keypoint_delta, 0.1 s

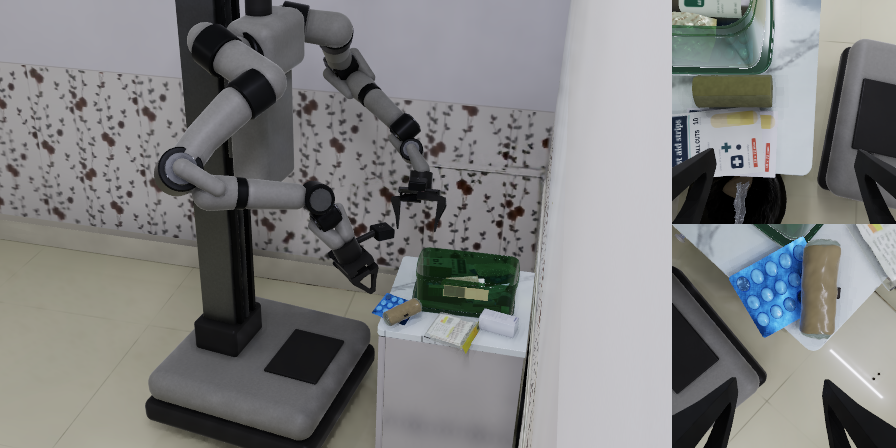R 64 987 1565, 38 91 18, 45 -1 -89, 54. L 200 987 1830, -11 82 -56, -98 0 19, 89. Base. Camera 1091, 0 47 88, 100 0 0

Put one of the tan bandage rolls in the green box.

R500500500498500504502500496 L500500500500500500500500500 B510501500
